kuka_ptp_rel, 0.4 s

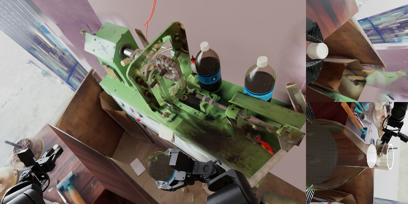R joints -20 -18 50 -100 -2 20 58, 287 174 181, -21 87 -44, 97 23 0, 86. L joints 32 15 58 -82 29 16 -20, 141 766 95, 65 55 -53, 65 -76 0, 29. Camera 210 -136 961, 34 49 -80, 49 -82 -30

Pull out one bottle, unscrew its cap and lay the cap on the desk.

R: PTP_REL {A1 -1.37, A2 -1.17, A3 1.74, A4 -0.02, A5 -2.10, A6 -0.12, A7 -1.68}
R: GRIP(45.2)
L: PTP_REL {A1 -8.86, A2 3.87, A3 -1.64, A4 20.42, A5 -3.60, A6 -10.66, A7 -0.50}
L: GRIP(0.0)
